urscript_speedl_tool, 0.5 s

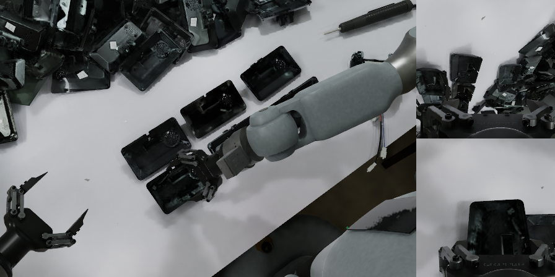R -72 919 198, -67 72 -17, -54 -33 77, 85. L -266 743 147, 38 53 76, -68 -39 62, 100. Camera 947, 0 95 32, 100 0 0

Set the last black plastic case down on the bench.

speedl(in_tool([-0.003, -0.002, 0.003, 0.00, 0.00, 0.01]), a=5) # right
rq_move(0) # right
speedl(in_tool([0.007, 0.000, -0.007, 0.01, 0.01, 0.00]), a=5) # left
rq_move(1) # left
